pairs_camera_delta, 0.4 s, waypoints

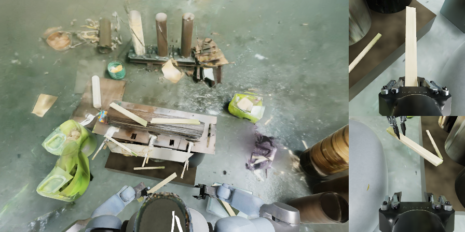R 134 528 1384, -55 28 78, 16 -89 43, 55. L -173 553 1449, 38 28 88, 55 70 -46, 30. Camera 1736, 0 -49 -87

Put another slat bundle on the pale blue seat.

R: position x=-58 y=-22 z=+10 rotation rx=+2.6 ry=-3.0 rz=-10.8 grip=+1 | L: position x=+105 y=-17 z=-4 rotation rx=+3.2 ry=+3.8 rz=+17.1 grip=-30
